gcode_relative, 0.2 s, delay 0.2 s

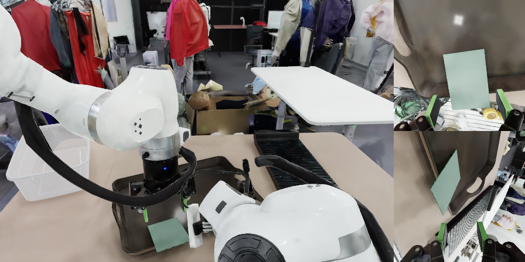R 297 -105 102, 80 -22 -56, 59 13 80, 51. L 311 92 77, -7 -2 -100, 33 -94 0, 87. Camera -135 33 533, 89 -3 -46, -4 -100 0

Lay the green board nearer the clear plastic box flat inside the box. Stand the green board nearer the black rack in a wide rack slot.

T1 G91 G1 X-3.5 Y2.2 Z-2.5 A-1.3 B-0.5 C0.9 S50.9
T2 G91 G1 X0.6 Y-0.2 Z0.0
